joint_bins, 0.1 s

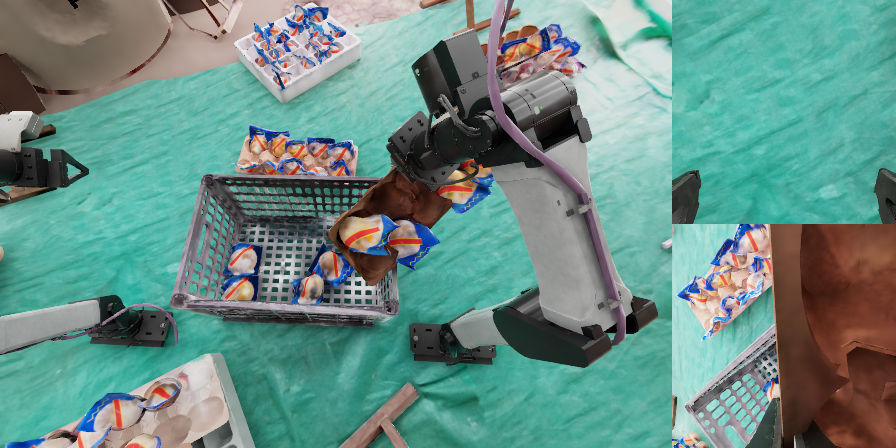R joints 31 92 121 -91 -5 74, 273 -222 365, 37 31 -88, -57 -67 -48, 3. L joints 13 74 91 -79 6 10, 272 443 310, 48 0 -88, 1 -100 1, 90. Camera -21 -138 788, 38 4 -92, 5 -100 -2

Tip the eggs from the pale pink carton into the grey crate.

135 132 131 128 131 135 0 128 128 128 128 128 128 255
